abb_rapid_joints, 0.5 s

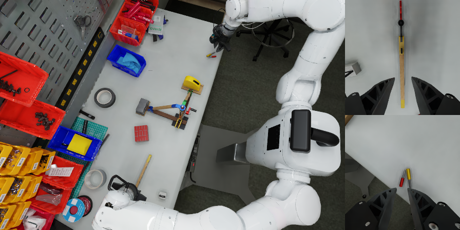R joints 79 -64 -128 -103 89 13 47, 309 -480 89, 10 -1 -100, 57 -82 7, 18. L joints -24 -63 57 -41 126 16 80, 556 307 79, -1 -12 -99, 98 -20 2, 28. Camera 406 179 966, 6 -26 -96, -98 -22 0
T_ROB_R: MoveAbsJ [79.3,-64.0,-127.5,-103.1,89.1,13.5,46.8], vmax, fine, tool0;
T_ROB_R: g_MoveTo 17.6;
T_ROB_L: MoveAbsJ [-24.1,-62.7,57.3,-40.8,126.4,16.1,79.6], vmax, fine, tool0;
T_ROB_L: g_MoveTo 28.4;

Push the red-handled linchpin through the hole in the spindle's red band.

T_ROB_R: MoveAbsJ [76.6,-61.4,-128.8,-100.7,93.0,17.4,47.1], vmax, fine, tool0;
T_ROB_R: g_MoveTo 17.4;
T_ROB_L: g_MoveTo 27.8;
